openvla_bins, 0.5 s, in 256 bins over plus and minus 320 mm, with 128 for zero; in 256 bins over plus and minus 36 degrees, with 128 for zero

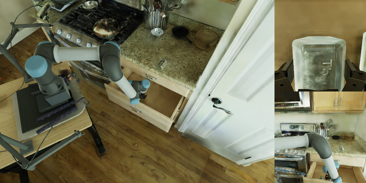R 15 46 1629, -21 40 89, -82 -57 6, 62. Camera 1017, -1 -53 -84

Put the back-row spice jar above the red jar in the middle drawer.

128 128 128 128 127 129 254
